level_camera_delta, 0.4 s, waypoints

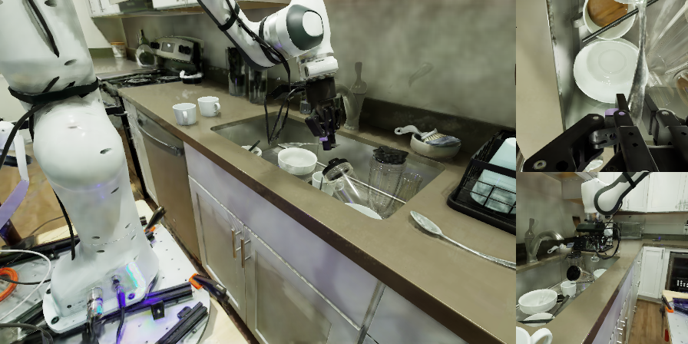R 189 266 606, 23 93 -27, 74 1 68, 19. Camera 345, 0 50 87, 100 0 0

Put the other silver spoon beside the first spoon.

R577498350506499505481
